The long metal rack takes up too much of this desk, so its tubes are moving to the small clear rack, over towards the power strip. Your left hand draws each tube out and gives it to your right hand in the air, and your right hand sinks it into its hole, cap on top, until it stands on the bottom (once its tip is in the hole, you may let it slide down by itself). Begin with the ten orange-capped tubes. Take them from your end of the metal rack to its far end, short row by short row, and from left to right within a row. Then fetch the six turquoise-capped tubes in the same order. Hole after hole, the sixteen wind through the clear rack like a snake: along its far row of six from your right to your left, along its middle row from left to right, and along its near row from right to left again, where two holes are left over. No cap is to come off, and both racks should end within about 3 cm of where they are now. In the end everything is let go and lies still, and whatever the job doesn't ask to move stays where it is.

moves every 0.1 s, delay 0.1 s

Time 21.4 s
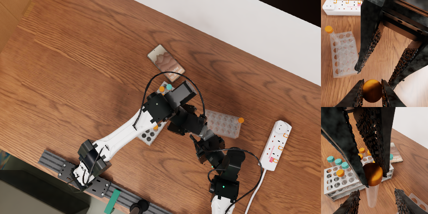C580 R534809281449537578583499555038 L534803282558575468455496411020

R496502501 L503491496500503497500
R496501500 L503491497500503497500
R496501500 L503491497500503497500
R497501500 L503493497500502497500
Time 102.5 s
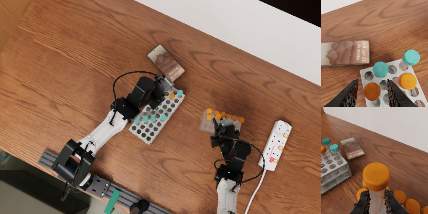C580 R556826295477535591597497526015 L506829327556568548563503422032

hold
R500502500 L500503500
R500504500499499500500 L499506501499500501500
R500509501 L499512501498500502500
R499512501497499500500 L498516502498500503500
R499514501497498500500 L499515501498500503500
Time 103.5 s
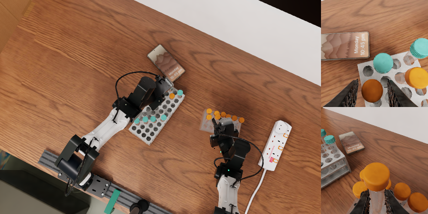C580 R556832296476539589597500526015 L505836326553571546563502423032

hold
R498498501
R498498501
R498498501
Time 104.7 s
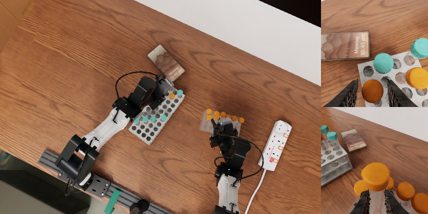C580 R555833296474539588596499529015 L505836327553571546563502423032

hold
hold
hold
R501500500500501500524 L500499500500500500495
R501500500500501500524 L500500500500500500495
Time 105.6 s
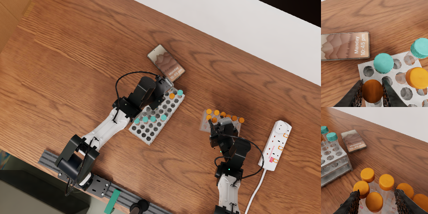C580 R555833296474539588596499529038 L505836327553571546563502422021

L500500500500500500492
L500499500500500500495
L500499500500500500506
R500492502501500500500 L503489503501500499500
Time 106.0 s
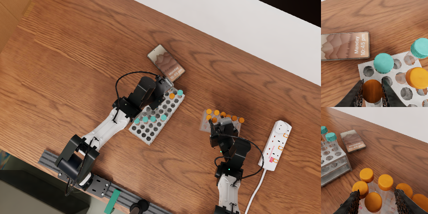C580 R555833296474539588596499528038 L505836327553571546563502422020

R501483504502500500500 L506478506503500498500
R500472503 L506464506503500498500
R499462500 L506453506504500497500
R496451495503498499500 L506440504505500496500
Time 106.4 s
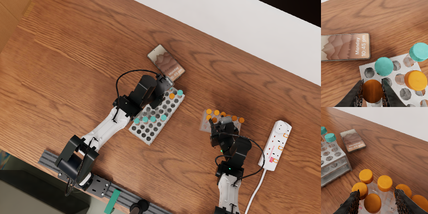C580 R556831296474541588596500528038 L506833327552572545563502423020

R493446492504497499500 L505429502506500495500
R490447488505495499500 L504423500506500495500
R486450485505493500500 L503423498506500495500
R482459482504490500500 L502430497505500496500
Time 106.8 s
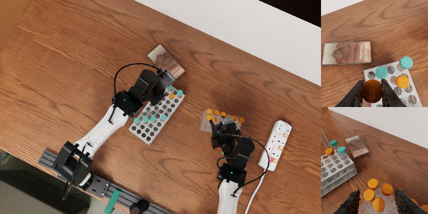C580 R554819293473542587596502529038 L506818327552573545563502423020

R481465480505489499500 L502435496505500496500
R479475477505487499500 L506445490504505496500
R478482475505487499500 L509452484504509496500
R477488473504486499500 L518463470503520497500
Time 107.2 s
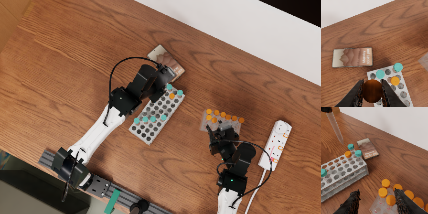C580 R549811287466541585593502536038 L506805327552573545563503422020

R475495471503486500500 L528469458503529496500
R476500471502487501500 L538472443503541496500
R477501472502488501500 L546473432502549495500
R479501476501489501500 L550476426502555495500
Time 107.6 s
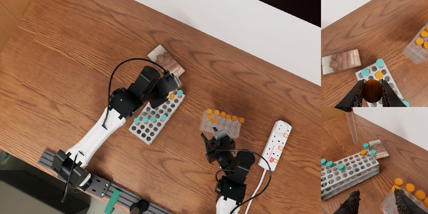C580 R544809280458539582589501546038 L511800317560574529541503409020

R480500479501490500500 L552483425502557495500
R480501488501491500500 L548494428500555496500
R479502495501492500500 L544497431500552495500
R478503503501494501500 L534497443500544494500
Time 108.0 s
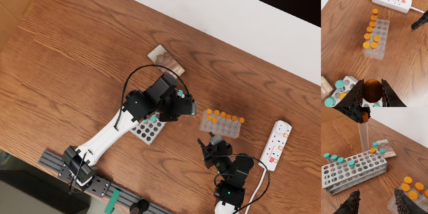C580 R540808277453538579586500551038 L526799296565576493490499401020

R478503509501495501500 L527497452499536494500
R482507510498497502500 L517497467499524494500
R486509510496499502500 L510498478498515495500
R491505507497500502500 L505495484498509496500
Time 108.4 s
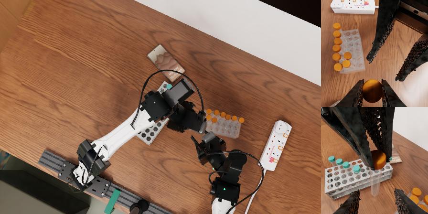C580 R535808280449537578583498555038 L533802285559576472459498409020

R494501504 L504494487497506497500
R496498502 L505493488497505497500
R496497501 L505493489497504497500
R496497501 L505493489497504497500
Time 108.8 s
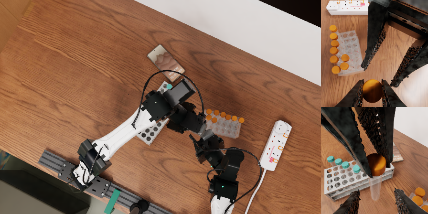C580 R534809281450538578584500554038 L533802284558575470456499410020

R496497501 L504492489497503497500
R497497501 L504494491498503498500
R498498501 L502496494
R498498500 L502497497
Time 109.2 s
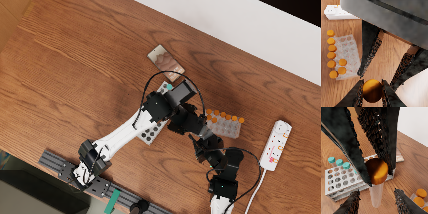C580 R533809281449538577584501555038 L534801282559574467453498412020

hold
hold
hold
hold
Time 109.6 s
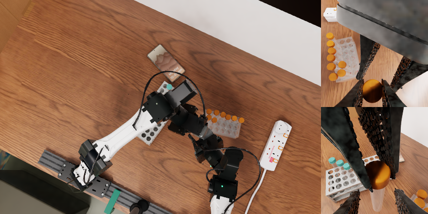C580 R533809281449537577584501555038 L535800281559573466453498412020

R500500500500500500495
R500500500500500500495
R500500500500500500492
R500500500500500500492
R500500500500500500492
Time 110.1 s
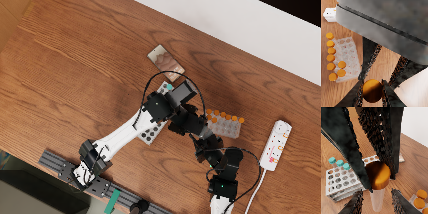C580 R533809281449537577584501555029 L535800281559573466453498412020

R500500500500500500492
R500500500500500500492
R500500500500500500492
R500500500500500500492
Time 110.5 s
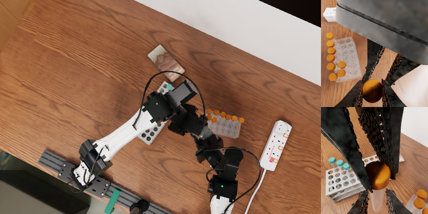C580 R533809281449537577584501555017 L535800281559573466453498412020

R500500500500500500494
R500500500500500500494
R500500500500500500495
R500500500500500500506
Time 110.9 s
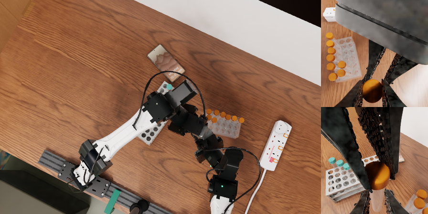C580 R533809281449538577584501555015 L535800281559573466453498412020

hold
hold
hold
hold
L500501500500500500514
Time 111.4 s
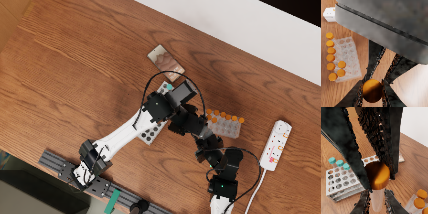C580 R533809281449538577584501555015 L535800281559573466453498412020

L499501501500500500513
L499501501500500500507
hold
hold
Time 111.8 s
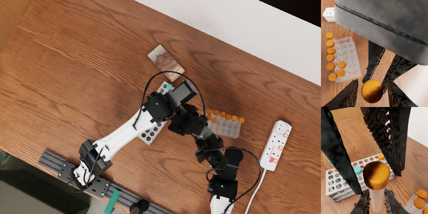C580 R533809281449538577584501555015 L535800281559573466452498412033

hold
R502499499 L496499502
R504498498 L492496504
R515495500502502499500 L487493508500497500500
R524492503503505499500 L482489516500493498500
R539493510504511498500 L481488523501483497500
R548497516503516498500 L480488525501475497500
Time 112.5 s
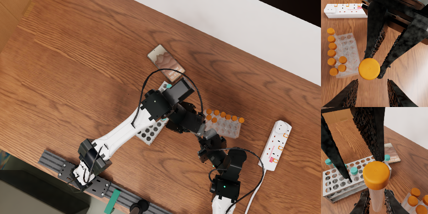C580 R537807282452537580586500552015 L532801284560574468455498411033

R554509520501520499500 L479488527499464498500
R558519520498523500500 L477490531497456498500
R552529517496522502500 L474498538495448499500
R546535513496521502500 L472505544494442499500
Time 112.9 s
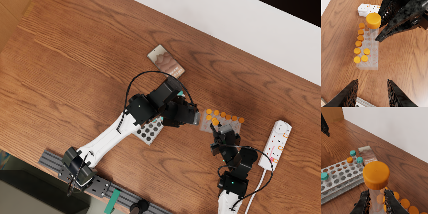C580 R552808289467534588593496536015 L529797294572569493485506401033

R530540507496515502500 L470519548493438499500
R517549500494510503500 L469531550493437498500
R509550498493507503500 L469544546494439498500
R505545498494505503500 L469550544496442498500
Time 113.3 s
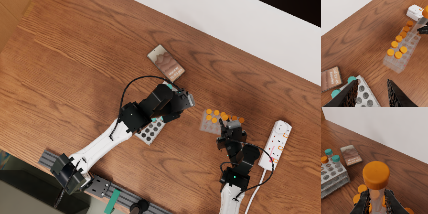C580 R560817293478533592597496525015 L523804308567567532540503408033

R505532500496504502500 L471551535497449498500
R504523500497504501500 L473552532498455498500
R503516498497503501500 L477552524498467500500
R501514496497502501500 L480549516498476501500
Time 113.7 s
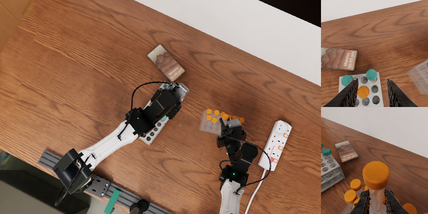C580 R561823295480533592597496522015 L518819318549566557576500435033

R501514495497502501500 L485531508499485501500
R501513495497502501500 L489519503499490501500
R501513495497502501500 L492510501500493500500
R501514495497502501500 L493508501500495500500
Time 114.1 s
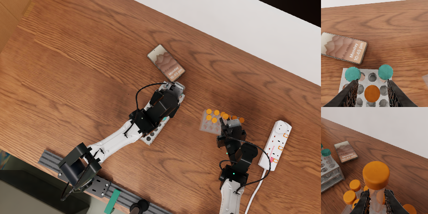C580 R562823295480533592597496522015 L515827320541566563584500446033

R501512496497502501500 L493509500499496501500
R501508497 L493508500499496501500
R501503498 L493508500499497501500
R500502499 L493508500500497501500
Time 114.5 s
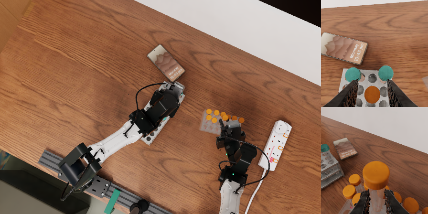C580 R562826294481535592598497521015 L515827321540566563585499447033

L494507500500497501500
L496503500
hold
hold
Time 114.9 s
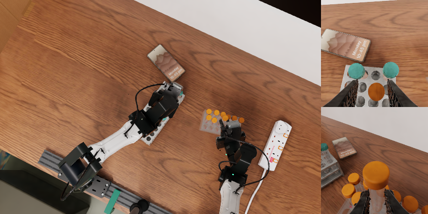C580 R562826294482535592598498520015 L513829321538567564586500449033

hold
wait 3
R499502500 L501503499500501501500
R499504500 L501506499
R499508501499499500500 L502512499498501502500
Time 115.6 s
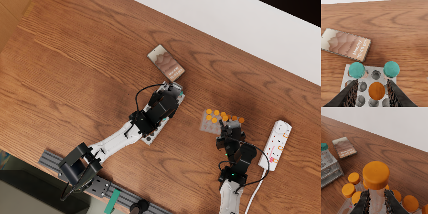C580 R562827294482536592598498520015 L513829320538567564586500449033

R499512502498499500500 L502518500497501504500
R499514503498498500500 L501518500497500503500
R499513503498498500500 L501514500498500502500
R499509503 L501506500
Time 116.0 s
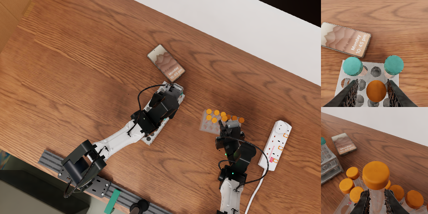C580 R562831294481538590598500520015 L513834320536569563586502449033

R499505503 L501503500
R499501503 L501502500
R499499502 L501502500
L501502500
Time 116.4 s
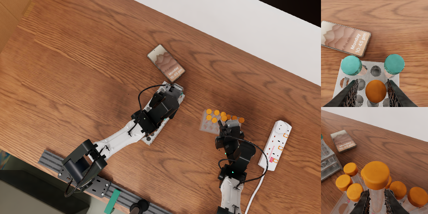C580 R562833294481539590598501520015 L513835320535570562586502449033

L501502500
R499499501
R499499501
R499499501
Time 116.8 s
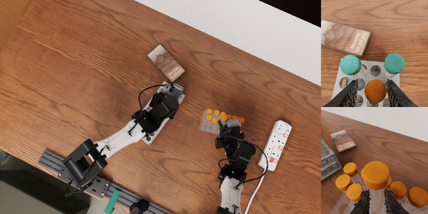C580 R562833294481539590598501520015 L513836320535570562586502449033

hold
hold
R499498501
hold
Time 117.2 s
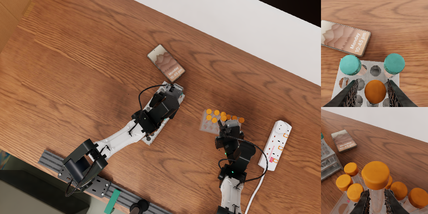C580 R562834294480539590598500521015 L513836320535570562586502449033

hold
hold
R500499501500500500524 L501499500500500500495
R500499501500500500524 L501499500500500500495
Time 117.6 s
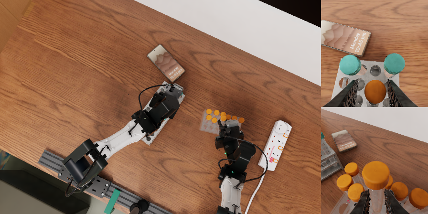C580 R561833294480539590598500522020 L513836320535570562586502449032

R500499501500500500513 L500499500500500500492
L500499500500500500492
L500499501500500500492
L500499501500500500492
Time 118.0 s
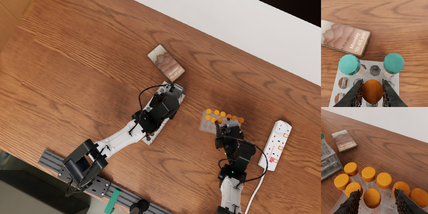C580 R561833294480539590598500522038 L514836320535570562586502449021

L500499501500500500492
L500499501500500500495
L500499501500500500495
R502490503501500499500 L504488503501500499506
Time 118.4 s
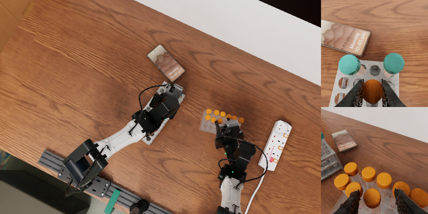C580 R561833294480539590598500522038 L514836320535570562586502449020

R503481505502500499500 L507477505503500497500
R501471503 L508464505503500496500
R499462500503499499500 L507453505503500496500
R496452495504498498500 L505441503504500495500
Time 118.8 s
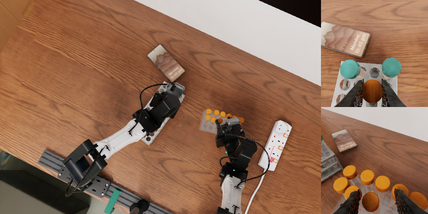C580 R562832295479541589598502522038 L514833320534571561586503449020

R493445493505497498500 L505429503505500494500
R489446489505495498500 L503423501505500493500
R487449488505494498500 L502422501505500493500
R483458485505492498500 L500430498504501495500
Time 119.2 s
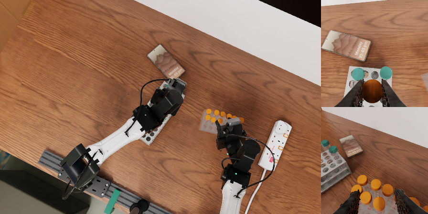C580 R559819292477542588597503525038 L515819320534572561586503449020

R481466484505491498500 L500436497504502495500
R478476481505490499500 L503446490504509496500
R477482480505489499500 L506453484503516496500
R475488477504488499500 L511466473502528498500
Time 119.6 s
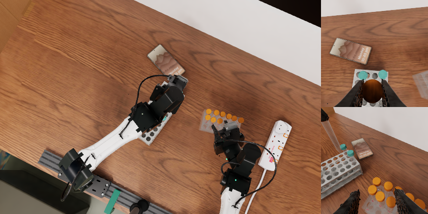C580 R554811288469541586595502533038 L515806319535572560585503447020

R474496475503488500500 L516475466501537498500
R474501474502488500500 L522475458502546498500
R474503473501489500500 L524473453503553497500
R475502475501489500500 L526473449503558497500
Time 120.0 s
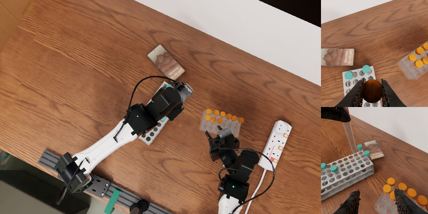C580 R547808282460538583590501543038 L520802310552574543563502422020

R477501477501490500500 L528470447504562495500
R480502481501491500500 L529475448504562494500
R481503484501493500500 L529488449503561495500
R482503492501495501500 L525495454502556495500
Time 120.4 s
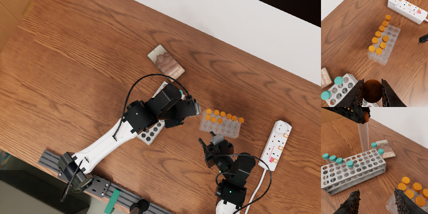C580 R541808277452538579586500551038 L527798296565575507512499401020

R482504499500496501500 L523495457502551493500
R484504506 L517497463502542492500
R487506511 L514500468500534493500
R492507513497502502500 L509497478500523493500
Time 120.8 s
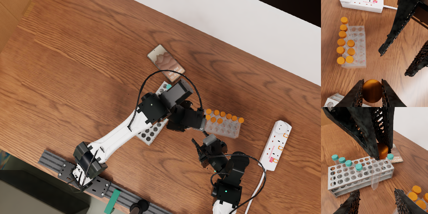C580 R535807277447536577582498557038 L532802285559577476468495405020

R495505513497504501500 L507493488501514493500
R499500509498504501500 L504489492501509493500
R503497506499504500500 L504488493500506494500
R505497504500504500500 L503489493499505495500
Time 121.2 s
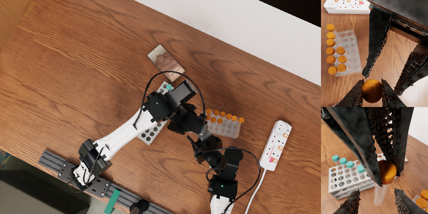C580 R532809280446538575582500558038 L534803283557576469456497410020

R504498503500504500500 L503490494499504495500
R504498502500503501500 L503492495499503496500
R503498502500503501500 L502495496499502498500
R503499501 L501496498
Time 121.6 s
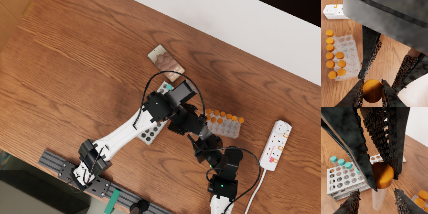C580 R532809281447538576582500557038 L534801282559574467453497412020

R502500501
hold
L500502501
L500502501
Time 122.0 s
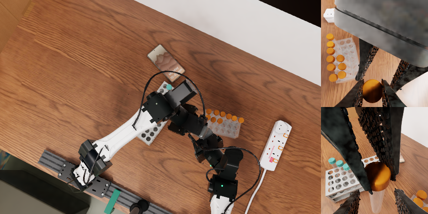C580 R533809281449537577583501555038 L535800281560573466452498412020

hold
hold
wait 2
R500501499500500500495
R500501499500500500495
